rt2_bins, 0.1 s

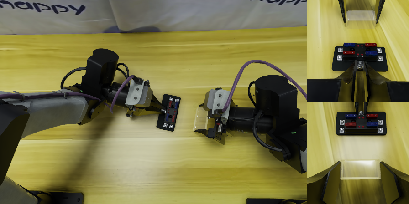R 233 -96 27, 16 84 -51, 98 -20 -1, 66. L 258 11 23, -19 -95 -22, -98 20 1, 10. Camera 138 16 605, 23 3 -97, 3 -100 -2

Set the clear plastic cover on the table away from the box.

0 128 128 128 128 128 128 21 128 128 128 128 128 128 255
